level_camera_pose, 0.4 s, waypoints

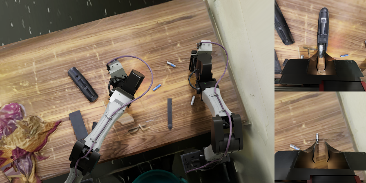R 273 1400 333, 2 64 77, 100 0 -2, 28. L -55 1372 198, -18 86 47, 89 -6 44, 13. Camera 1438, 0 99 13, 100 0 0
R568850333502564577600500498028 L486843300482586547589494544013

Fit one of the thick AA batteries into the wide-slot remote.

R568849335502563578600501497027 L485844298480587544590498544000
